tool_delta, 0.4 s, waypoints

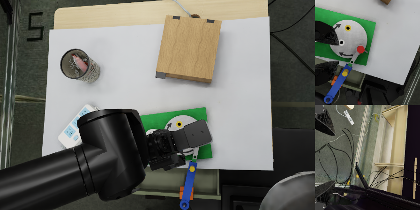R 560 670 323, -20 57 80, 97 0 24, 92. L -59 715 -47, 23 97 -5, 31 -12 -94, 33. Camera 865, -17 98 10, 99 17 0

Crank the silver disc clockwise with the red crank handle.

L554494522518479451501
